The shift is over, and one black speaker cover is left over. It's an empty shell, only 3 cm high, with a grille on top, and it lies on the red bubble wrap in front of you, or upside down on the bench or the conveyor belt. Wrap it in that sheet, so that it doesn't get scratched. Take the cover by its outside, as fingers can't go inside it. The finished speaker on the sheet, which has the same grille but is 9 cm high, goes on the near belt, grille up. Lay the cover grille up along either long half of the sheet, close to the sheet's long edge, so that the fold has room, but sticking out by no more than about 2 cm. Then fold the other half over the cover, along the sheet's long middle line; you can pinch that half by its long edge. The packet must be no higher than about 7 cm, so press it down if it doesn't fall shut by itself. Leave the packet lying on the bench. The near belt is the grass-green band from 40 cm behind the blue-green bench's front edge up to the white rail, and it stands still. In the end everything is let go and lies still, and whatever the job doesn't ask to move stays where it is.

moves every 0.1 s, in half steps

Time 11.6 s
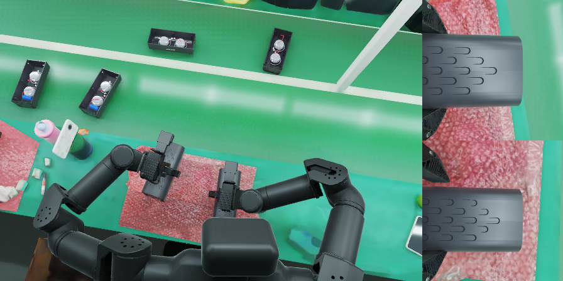C570 R524827303501599516599501489092e598724292 L464808326508598520594499465093e404736266

R492502521502476498490 L507500562502522500490
R492500523502476500490 L507498562500522500490e530490557
R488502521500472500490 L507500566498526500490e538484566
R492500523502478498490 L505496562500522502490
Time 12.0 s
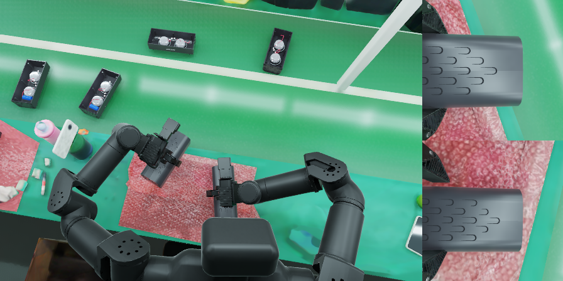C570 R522826307498599516600501507092e596720294 L465809339512598518586499449093e411735277

R492500523502476498490e492494505 L507496562502522500490
R488502521500470500490e492494505 L511500565500528500490
R488500521500480502490 L510494555500522500490e515454545
R487498526502476500490 L510494553500528502490e507436545
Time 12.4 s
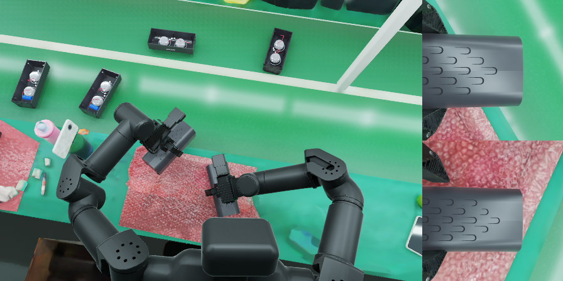C570 R519827310495599515597501525092e594718295 L468809350516598515576498435093e417730287

R483500528502466500490 L506500558500534502490
R485500532502462500490 L506498554502538504490
R487500532502462498490e481494506 L507500542502538504490
R488500534504464498490e478500504 L508502531500538504490
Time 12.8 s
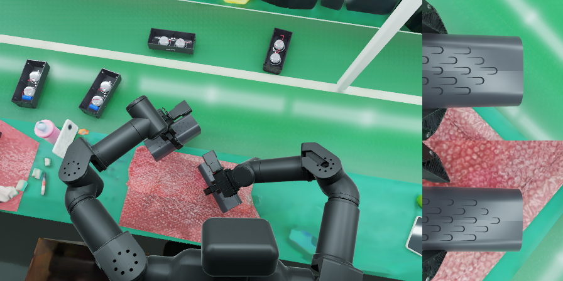C570 R516826315492599514586500551092e589714297 L471809360520597511555498417093e420720294

R479500528500466500490 L507502529500536504490
R481500528500464500490 L507502529500536502490
R484498534502462500490e472496505 L507504529500536502490
R489500531502462498490e474502503 L505504530500536502490
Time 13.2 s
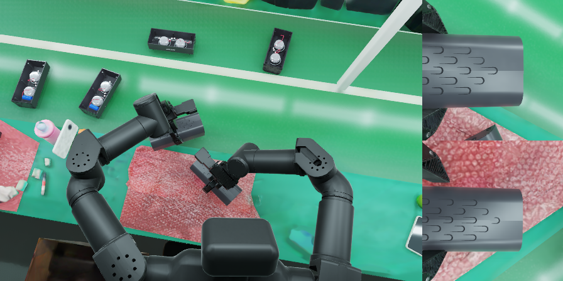C570 R512826320488599511569500572092e583712299 L474809365522597505530499405093e423715297

R481500526500466500490 L507502529500536502490
R479500527500464500490 L505502530500536502490
R483498530502464498490 L507504529500536502490
R489500531502464498490e474504501 L505510530500532502490
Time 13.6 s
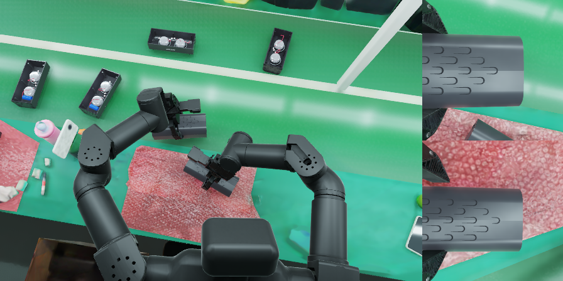C570 R508826325485599507547500588092e576710300 L478810371523597499503499400093e430715301

R487500530502464498490e480510498 L505514530500530502490
R482508522500468500490 L503532528500524502490
R482512518500470500490 L501548524500518502490
R494522517500478498490 L496560517498510502490
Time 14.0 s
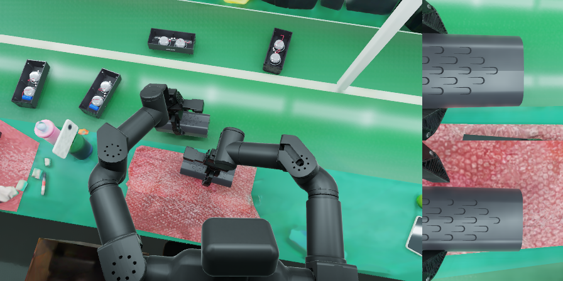C570 R504827329483599504525501597092e572712299 L480816377523597496486500401093e440719304

R500526516502484498490e489528495 L494564515
R503530508500490498490e499540492 L493554507
R499532494 L492542501
R500520496498502500517 L492520501500500502516
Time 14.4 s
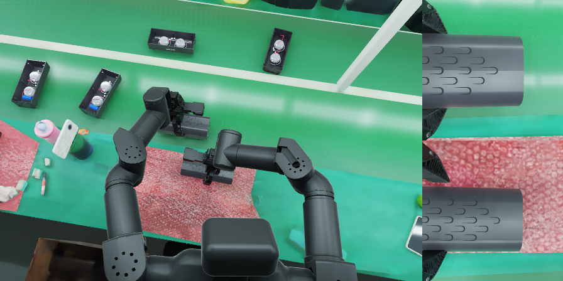C570 R504832331484599503519500598092e570716298 L480825378522597496485499401093e450726304

R500508498500500500517 L494508501500500502516
R502504502500500500514 L494502501500498502514
R502504502500500500507 L494504499500498502507
R504504500 L494504499
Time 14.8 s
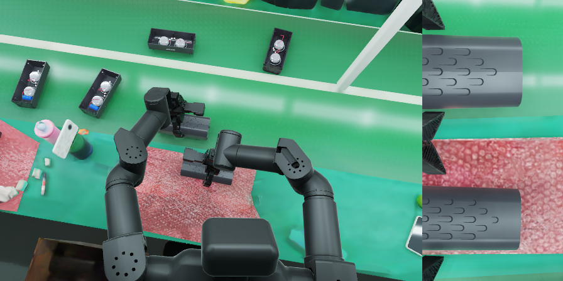C570 R503833331483599503519500598108e570717298 L480825378522598496485500401108e450726304

R504504500 L492504499
R504502500 L494504499
L498502496
R502470500 L498460498
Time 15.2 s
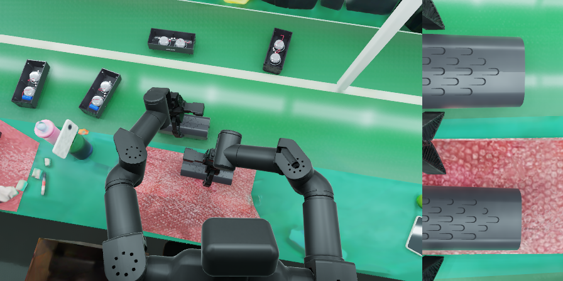C570 R504832331484599503519501598108e571716298 L479825378521598496485499401108e448725304

R502440500 L498416500
R495418507e529474505 L503388506
R495416507e528480503 L504388504e447456496
R488448499 L504432502e471482495
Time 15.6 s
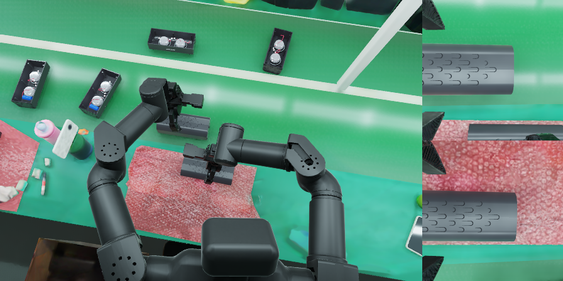C570 R505819331485599503520500598108e575712299 L479806378520598496485499401108e438716304

R490480499 L510474503
R498496498 L504500498
R498496498
R498496498
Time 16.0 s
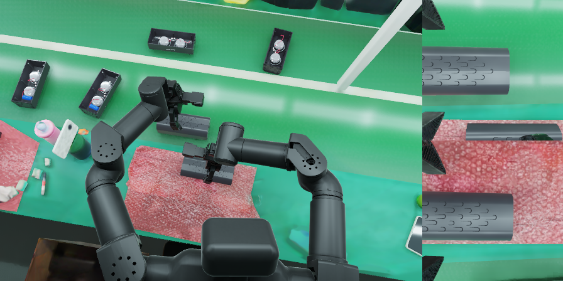C570 R504818331484599503519500598108e576711300 L479804378521598496485499401108e437715304

R496496498
hold
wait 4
R497500470500500498495 L484484500500500498500
R493500440500500498495 L468470498
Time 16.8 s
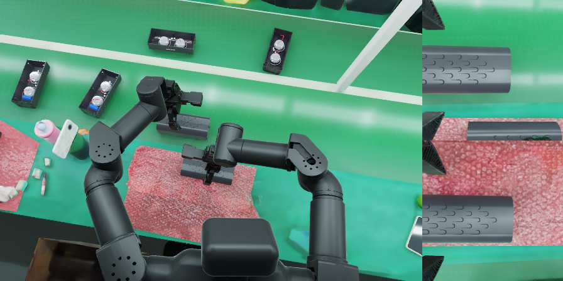C570 R504817328485599504520499598106e576712299 L477803378522598496485499401108e435715303

R490502425 L462462500500500496500
R492504426498500498493e513542490 L468470500
R492504426498500498495e509546489 L468480500500500496500
R485504423 L470484499
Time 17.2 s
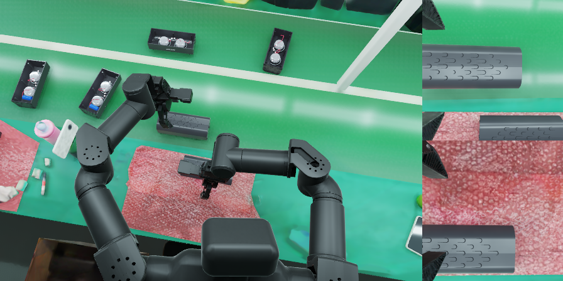C570 R502817314486599504520499598100e578718298 L470798377524597495486499401108e429712301

R492504426498498498493 L470488501500500496500
R492504424498498498494 L470490501502502496500
R490504427498500498495 L468492500500500496500
R492506426498500498491 L468494500
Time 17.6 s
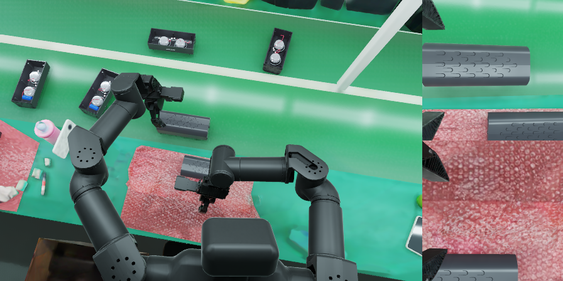C570 R501817300488599504520499598093e578724296 L464796377527596495485499401108e426712300

R492508424498498498492 L468494500500500496500
R492510426496498498494 L468494500
R494514424498500498480 L468496500500500496500
R494516424498500498482 L470496499
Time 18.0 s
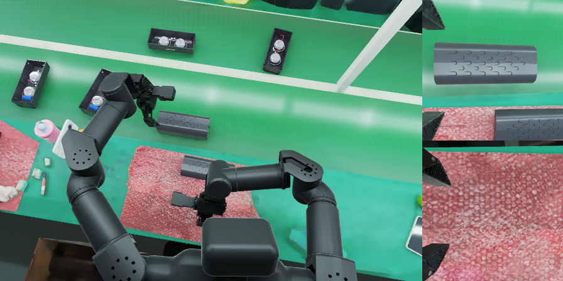C570 R499819286489599503520499598078e576728295 L458795377529595495485499401108e424712298

R493518422496498496486 L468496500500498496500
R494518428498498496478 L468494500
R494518426500498498482 L468494500500500496500
R496518430498500498487e491548475 L470494499e495512494
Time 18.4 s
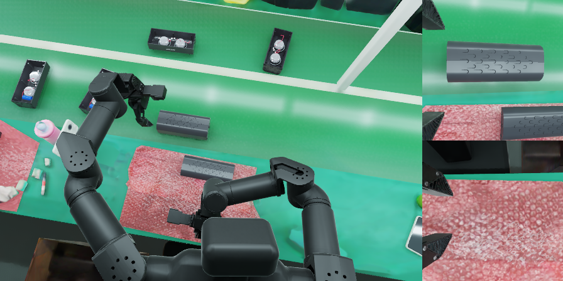C570 R498821273491600503519499598055e573733292 L451794377531595494485499401108e422712297

R499512452498500498495e495542476 L480498498
R495510458496500498481 L488498499500500496500
R494508462498500500482 L488498499
R498510462498500500487 L486498500
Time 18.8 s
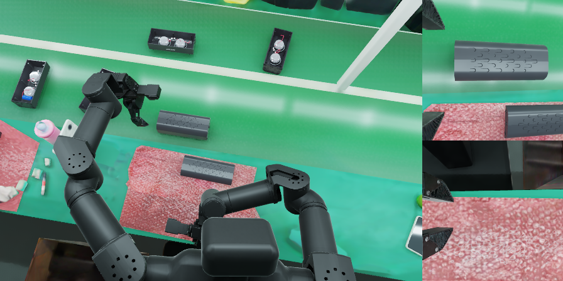C570 R497823265491600502519499598037e572739289 L448793377533594494485499401108e422714297

R500510468498500498495 L490498499
R499508474e494524483 L490498499500500498500
R500508478e496524484 L492498501
R498506480 L492500501
